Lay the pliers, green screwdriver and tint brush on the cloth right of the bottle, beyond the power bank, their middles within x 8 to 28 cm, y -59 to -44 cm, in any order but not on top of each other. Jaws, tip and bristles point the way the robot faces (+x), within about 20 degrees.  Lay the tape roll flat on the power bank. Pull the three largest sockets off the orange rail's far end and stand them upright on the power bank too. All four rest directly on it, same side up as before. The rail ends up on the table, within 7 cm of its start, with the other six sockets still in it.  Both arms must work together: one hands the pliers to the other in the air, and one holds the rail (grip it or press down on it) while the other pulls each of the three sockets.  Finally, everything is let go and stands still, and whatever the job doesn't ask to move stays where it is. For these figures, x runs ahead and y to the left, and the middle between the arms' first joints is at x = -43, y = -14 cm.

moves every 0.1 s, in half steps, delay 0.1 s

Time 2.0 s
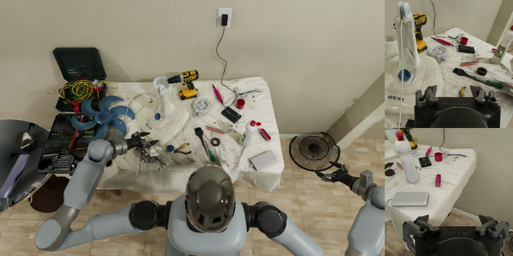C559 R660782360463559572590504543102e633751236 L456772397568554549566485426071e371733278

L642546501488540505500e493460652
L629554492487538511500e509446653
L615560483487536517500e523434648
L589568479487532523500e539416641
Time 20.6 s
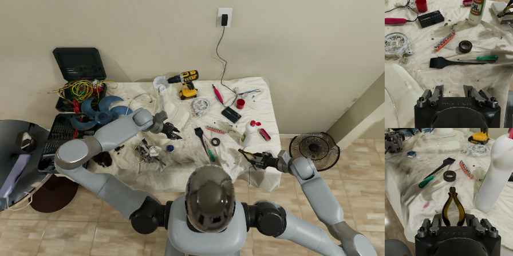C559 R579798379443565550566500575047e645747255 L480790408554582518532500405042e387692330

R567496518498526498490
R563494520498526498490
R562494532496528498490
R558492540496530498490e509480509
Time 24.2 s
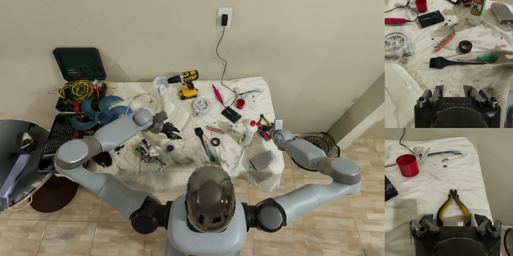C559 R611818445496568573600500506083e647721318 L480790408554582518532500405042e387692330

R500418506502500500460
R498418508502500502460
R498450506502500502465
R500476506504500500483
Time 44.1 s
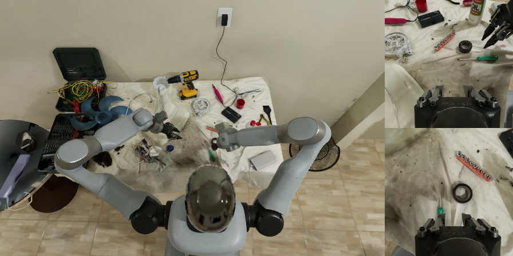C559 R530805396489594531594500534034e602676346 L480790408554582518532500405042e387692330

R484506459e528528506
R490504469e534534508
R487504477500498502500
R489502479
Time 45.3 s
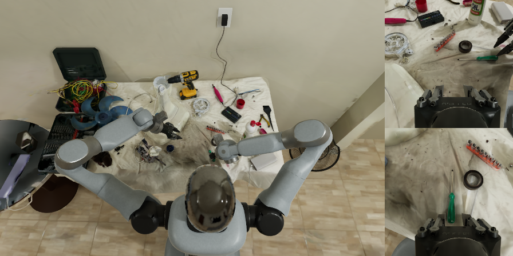C559 R527807384487593533594500535034e610685349 L480790408554582518532500405042e387692330

hold
hold
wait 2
R498502502
R498508504
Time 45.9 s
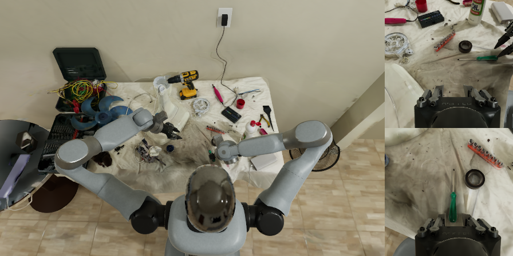C559 R527807384487593533593501536034e611687349 L480790408554582518532500405042e387692330

R498510506
R498512508e509530513
R498512508e511536513
R496512506500504500500
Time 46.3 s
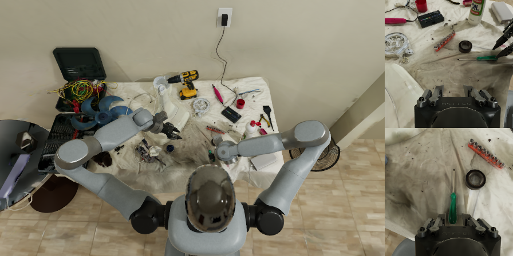C559 R526809385487593533593500536034e611690351 L480790408554582518532500405042e387692330

R496510508
R496510506e503524510
R496510508e509530509
R496510506
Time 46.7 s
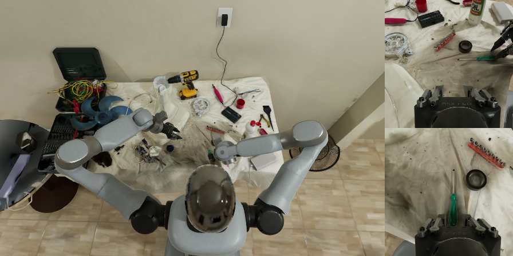C559 R526811386488593534594500535034e612694353 L480790408554582518532500405042e387692330

R498506506
R500508506
R498510506500502500500e506526506
R498514504e507530508
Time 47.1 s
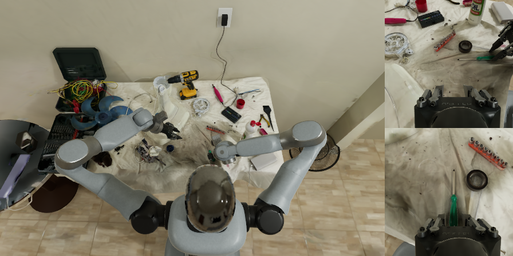C559 R525813387488593534594499534034e612698354 L480790408554582518532500405042e387692330

R496512504
R498512506
R498510508
R498510506
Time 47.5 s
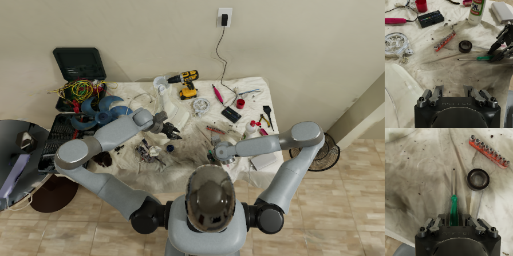C559 R525815388488593534594500534034e613702355 L480790408554582518532500405042e387692330

R500510504e508526504
R500512502e510530505
R500514502
R500500500
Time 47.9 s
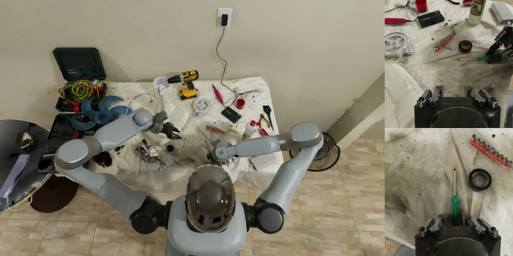C559 R524817389487593534594500534034e614705356 L480790408554582518532500405042e387692330

R500500500500500500500
hold
hold
hold
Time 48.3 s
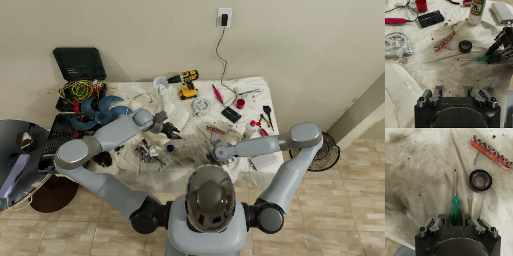C559 R524816389487593535594500534034e614705356 L480790408554582518532500405042e387692330

R500500498
R500500500500500500466
R500500500500500500466
R500500500500500500478
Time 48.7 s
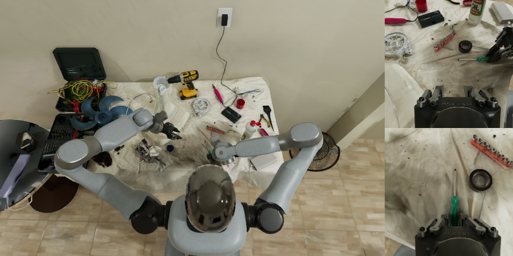C559 R524817389487593534594500534019e614705356 L480790408554582518532500405042e387692330

R500500500500500500482
R500500500500500500482
R500500500500500500482
R500484500
R500468500
R500458504e517494487
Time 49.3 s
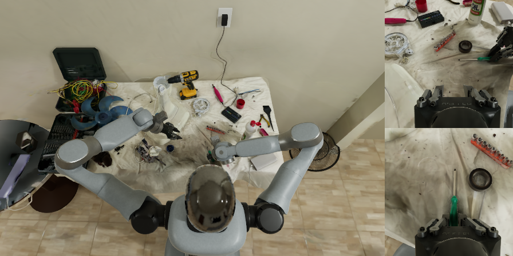C559 R524814388488593533594500534019e614704355 L480790408554582518532500405042e387692330

R500460506e517500487
R496476502
R498490502
R500496502
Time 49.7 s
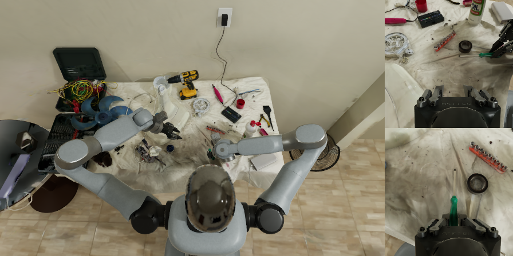C559 R524810388487593534594500534019e616703354 L480790408554582518532500405042e387692330

R500496502
R500496502
R500496502
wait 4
R506494526
R513490553498502500490
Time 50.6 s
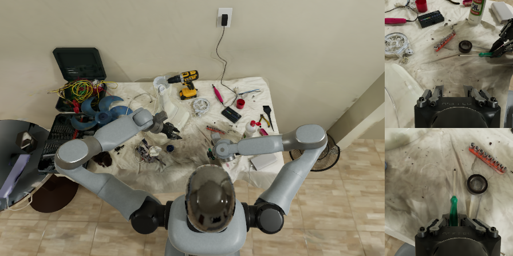C559 R524809389487593534594500535019e616703353 L480790408554582518532500405042e387692330

R518484571498506500490
R520484573498506500490
R522482573498506500490
R524482572498508500490
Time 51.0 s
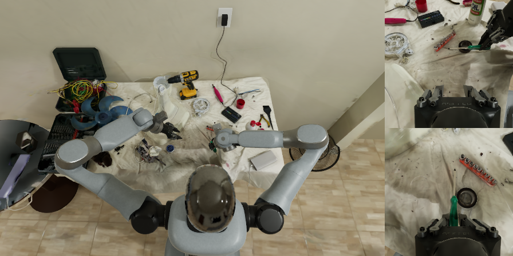C559 R528806403489594532595500533019e617702353 L480790408554582518532500405042e387692330

R526480570498508500490
R528482566
R532480566500506500490
R538480564500508500490
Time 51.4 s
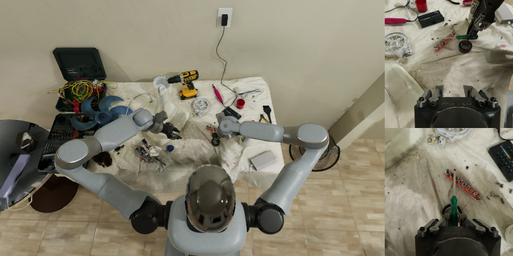C559 R534803415491595531596500529019e617702352 L480790408554582518532500405042e387692330

R540482563500508500490
R544484559498508500490
R549484557498506500490e496478494
R551486555500508500490e495474492
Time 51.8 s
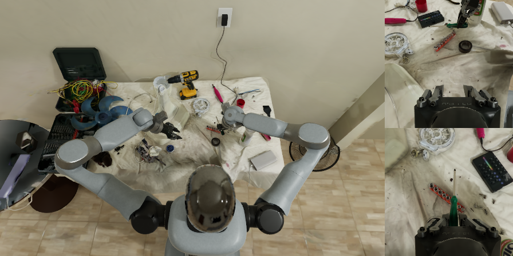C559 R542799426492595529597501525019e617700352 L480790408554582518532500405042e387692330

R557488554502508498490
R557492548500506500490
R561494544500506500490
R569494546502508496490
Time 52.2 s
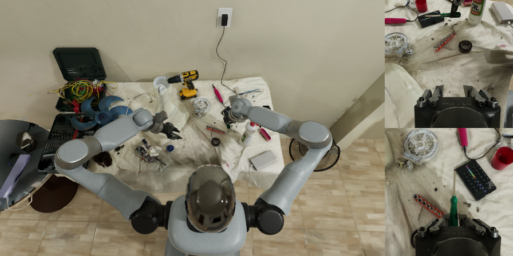C559 R553797435492595530598501521019e615694350 L480790408554582518532500405042e387692330

R570500540502508498490
R570504538500506498490e470460496
R572508534500506498490e474468498
R574508535502504496490
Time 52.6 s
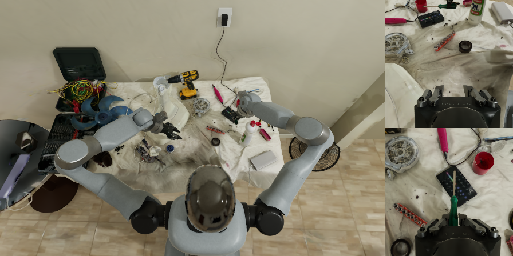C559 R565798443494595531598501518019e611687349 L480790408554582518532500405042e387692330

R573516527502504498490
R571518524502504498490
R569526520502506500490
R569532516e498502504
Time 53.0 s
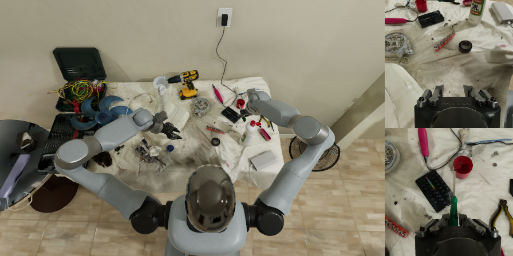C559 R579801448495594533599500515019e611687349 L480790408554582518532500405042e387692330

R567536514502504500490e492500505
R571534514504502498490
R563538512
R562544508502502500490e495512512
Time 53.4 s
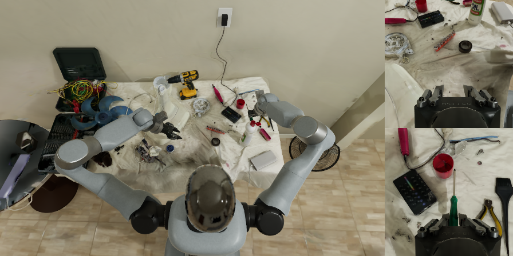C559 R591807450495594535599500514019e611689350 L480790408554582518532500405042e387692330

R542548505e481506519
R528550502
R510544499
R506534498
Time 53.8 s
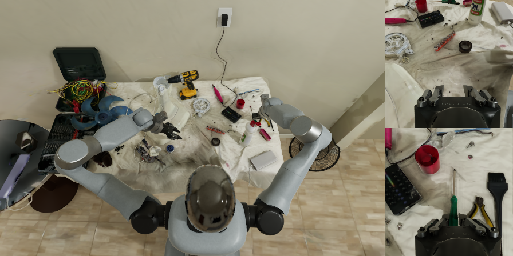C559 R597816451495593535599500513019e610692353 L480790408554582518532500405042e387692330

R502518500500500500516e481498513
R500508502500500500516e481494509
R502504498500500498514
R502500500500500498505
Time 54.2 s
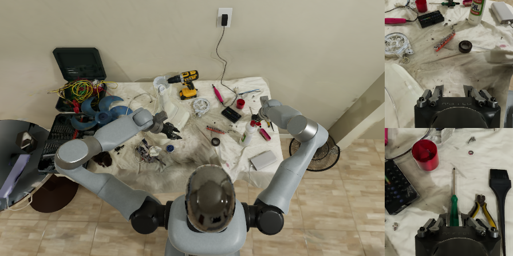C559 R597818451495593536599500513033e608692354 L480790408554582518532500405042e387692330

hold
hold
hold
R502470500
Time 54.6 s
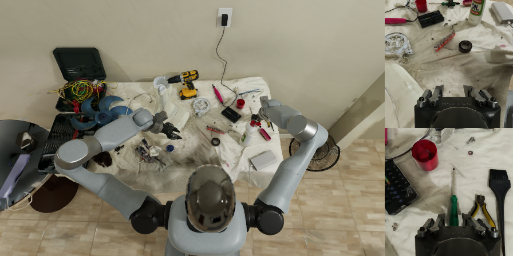C559 R597818451496593535599500513035e608691353 L480790408554582518532500405042e387692330

R500440500
R498422506
R498428502e477450483
R500460498e477466491
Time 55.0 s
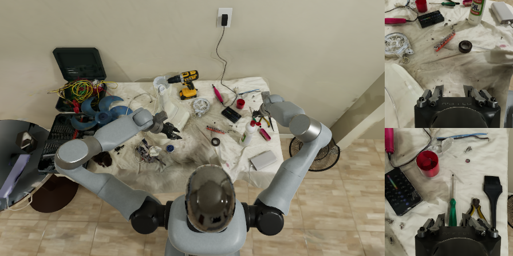C559 R597805451495593535599500513035e607686351 L480790408554582518532500405042e387692330

R502486498
R500504496
hold
hold
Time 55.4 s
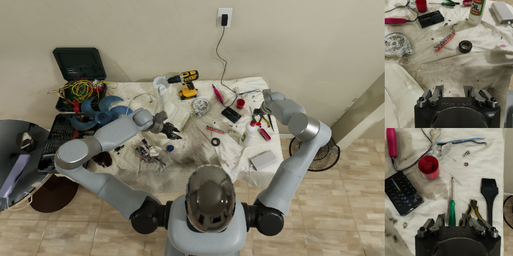C559 R597804451496593535599499513035e605683350 L480790408554582518532500405042e387692330

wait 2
R490502501500496500500e500500500
R464498506502486500500e494500504
R427496510504470500500e483498509
R391494505504456500500e475498514
R366498494502444498500e469500518
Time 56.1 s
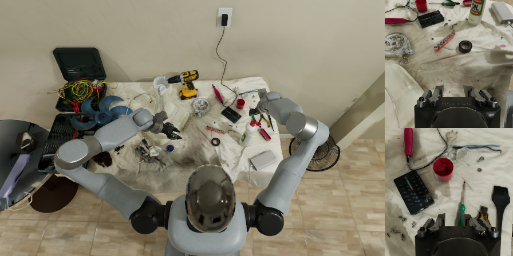C559 R585803452489593536595498532035e602683352 L480790408554582518532500405042e387692330

R351500481500438498500e463500520
R346504464498434498500e461502520
R353508449494432496500e461502520
R368512436492436496500e461504520
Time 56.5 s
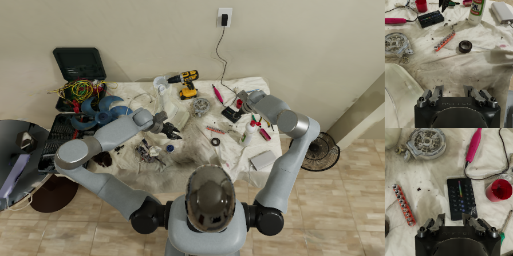C559 R555804446477594526569497572035e595683355 L480790408554582518532500405042e387692330

R390512433492442496500e463502516
R416512435490450493500e469504512
R441510448492462494500e477504511
R464504470496476498500e486502505
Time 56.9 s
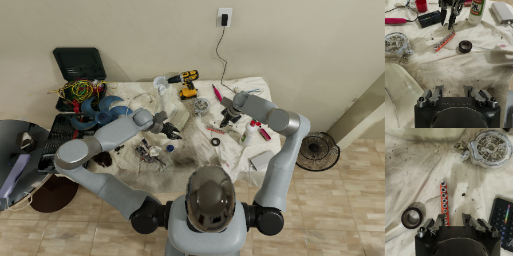C559 R537806433475596511539499592035e589683358 L480790408554582518532500405042e387692330

R485502487498490500500e496500502
R496500498
hold
hold
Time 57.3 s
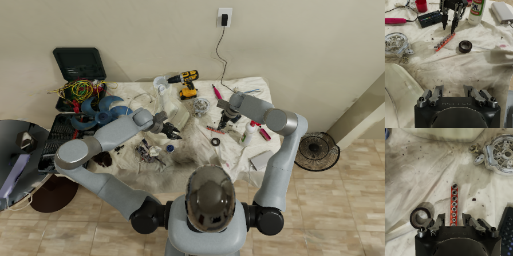C559 R535806432474596509535500594035e587684359 L480790408554582518532500405042e387692330

hold
R492518505502502500500
R485538509
R486546505
R488540507500502500500
R490530507
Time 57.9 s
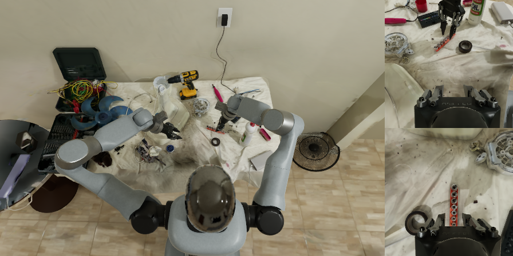C559 R533814433474596510536500593035e587688362 L480790408554582518532500405042e387692330

R490526503e507526510
R494514504502500500475e512518505
R498504502500502502475
R500498502500500500483
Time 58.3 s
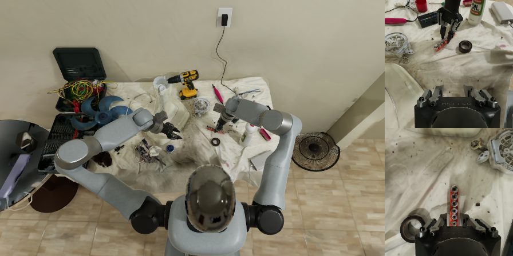C559 R532817433474596511536499593017e587692363 L480790408554582518532500405042e387692330

R500498502500500500494
R500498502500500500494
R500500500500500500494
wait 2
R498480500500508500490
R496462498500518500490
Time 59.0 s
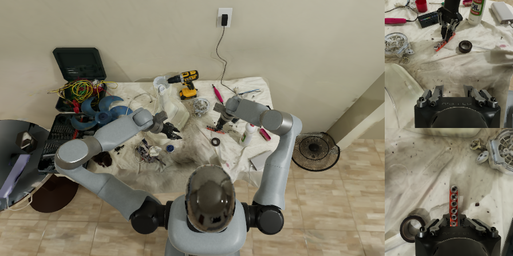C559 R532817433475596510538500592016e587691363 L480790408554582518532500405042e387692330

R490462499502528500490
R488476497502534500490
R489488491500536502490
R489488491500538502490e485474489
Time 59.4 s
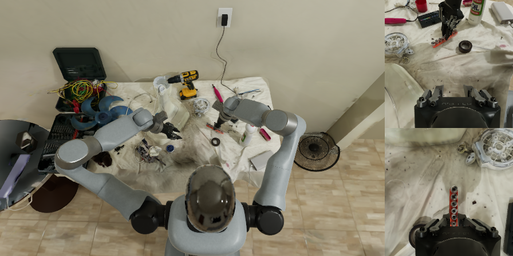C559 R530811433478596517560500580016e588687361 L480790408554582518532500405042e387692330

R489492491500538500490e473470490
R492494496502536496490
R494498494500538498490
R489496491500538500490
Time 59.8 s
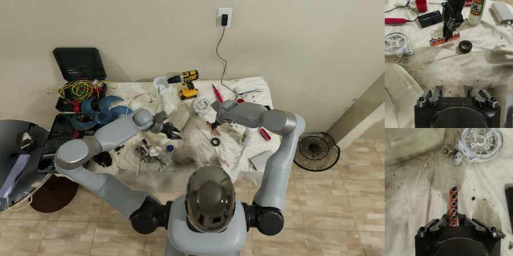C559 R528810432483596522581500559016e585683359 L480790408554582518532500405042e387692330

R486498493500536500490
R486498495500536498490
R488498495502538498490
R486498497502538500490e525530512
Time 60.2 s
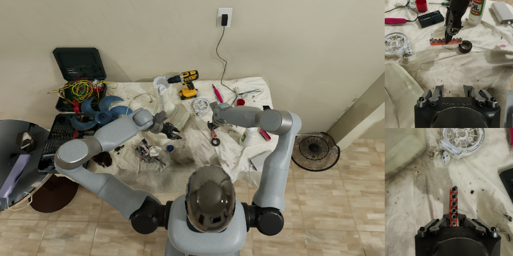C559 R526810431491596526594500533016e585686360 L480790408554582518532500405042e387692330

R488502495500538500490e602610530
R483508491500540504490
R475510488498540508490
R473510486498538506490e539636522
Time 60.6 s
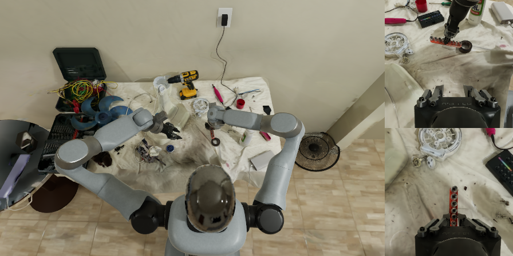C559 R525811430501596529600498506016e595703365 L480790408554582518532500405042e387692330

R478518493498532506490
R482524495500526504490
R494526500500514500490e498552508
R496528496e504554504
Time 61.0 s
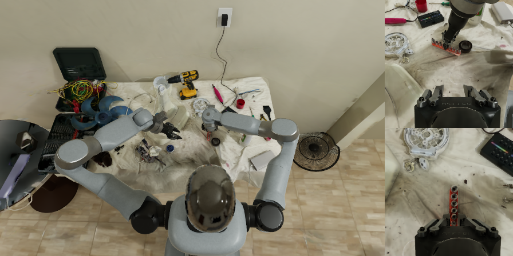C559 R523815429504596529599499488016e598719368 L480790408554582518532500405042e387692330

R498518496498502502519
R502506500500502500519
R502500502500502500515
hold
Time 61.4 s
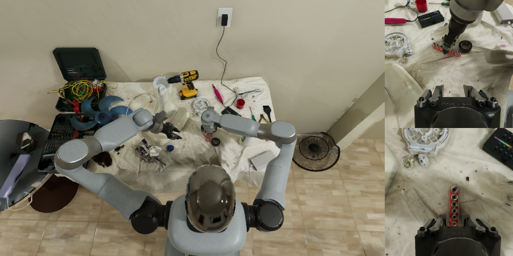C559 R522817429504596528599500487034e598724368 L480790408554582518532500405042e387692330

hold
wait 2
R500470500500500500510
R500438500500500500510
R498420506502500500536
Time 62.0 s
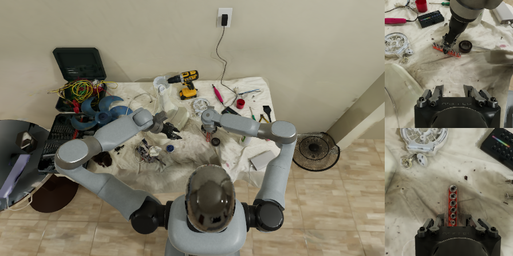C559 R523812428504596527599499487042e599723368 L480790408554582518532500405042e387692330

R500424504502500500531e514496495
R498458502502500502521
R496486500502500502505
hold
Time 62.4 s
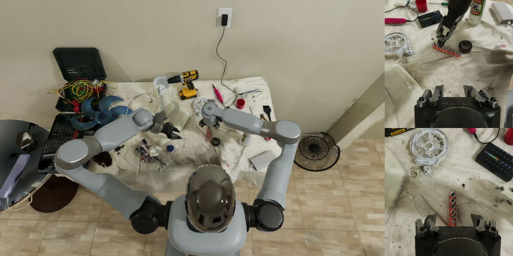C559 R522803429504596528599500486072e600721367 L480790408554582518532500405042e387692330

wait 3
R500500504e502498500
R497498512504496502500e500496500
R491496523510494503500e500490498
R486492533514492503500e498484500
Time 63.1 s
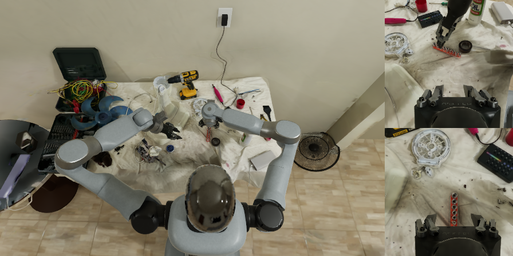C559 R522802431502595531599501488072e600720367 L480790408554582518532500405042e387692330

R479488541518488503500e496480500
R473484548522484503500e494474500
R469482552524480505500e494470498
R465478552526476506500e492466498
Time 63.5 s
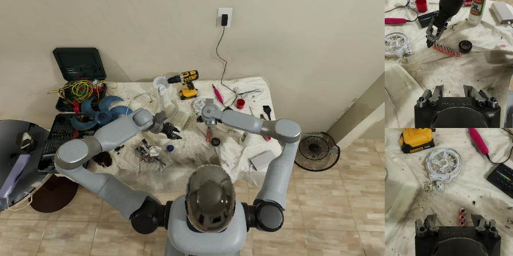C559 R516799441494589545600507500072e599716367 L480790408554582518532500405042e387692330

R463474550526474504500e492464498
R457472543526470502500e488462497
R456470537526466500500e488460495
R456472527524462499500e490456493
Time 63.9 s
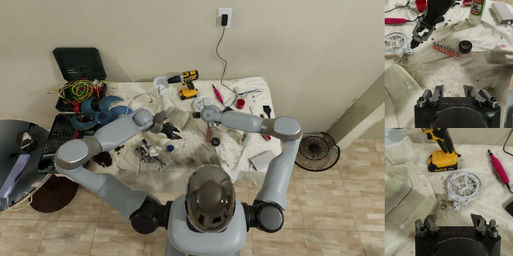C559 R507793451481578559597507523072e598708366 L480790408554582518532500405042e387692330

R457476515520458497500e491454491
R464484502518454493500e491454489
R469492488515452491500e489454487
R478502475511452489500e489454487
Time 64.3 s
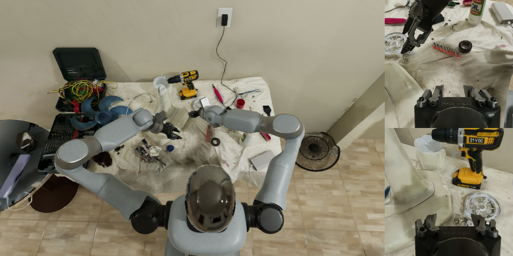C559 R497790452462571560584500554072e596700364 L480790408554582518532500405042e387692330

R490510463507452484500e489454485
R505518452503454482500e489454483
R520526443497454480500e489456483
R534532438493456478500e489458481
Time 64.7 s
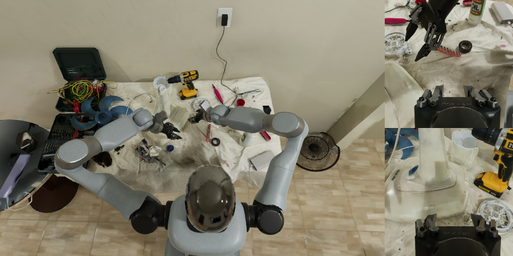C559 R496793442451574545559490580072e594691361 L480790408554582518532500405042e387692330

R552534437492460473500e489458481
R566534436490464473500e489460481
R574532436488468473500e491462481
R582530439486472473500e491466481
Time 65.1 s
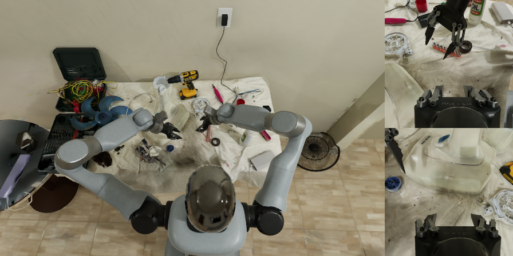C559 R508800428456586526532488594072e593684357 L480790408554582518532500405042e387692330

R586524441486476475500e491470481
R585518447485480477500e493472484
R581512453485484479500e493476486
R571506460487486481500e493480488
